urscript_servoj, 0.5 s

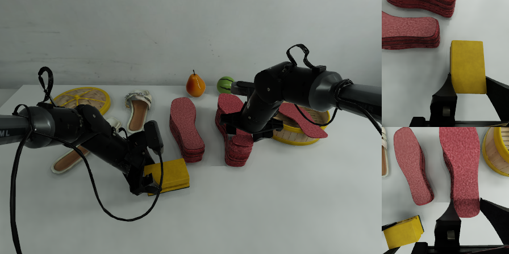R joints 24 112 -89 -7 51 34, 428 -121 103, 34 6 -94, -6 -99 -8, 58. L joints -16 102 -61 -39 43 86, 330 103 58, 11 -48 -87, -97 -26 2, 61. Camera 9 24 512, 74 -2 -67, -1 -100 1
servoj([0.4164, 1.9592, -1.5491, -0.1229, 0.8910, 0.5899]) # right
rq_move(107) # right
servoj([-0.2754, 1.7889, -1.0591, -0.6888, 0.7494, 1.4970]) # left
rq_move(98) # left

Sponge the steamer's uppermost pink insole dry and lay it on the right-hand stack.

servoj([0.4144, 1.9635, -1.5558, -0.1364, 0.8819, 0.6010]) # right
rq_move(116) # right
rq_move(130) # left
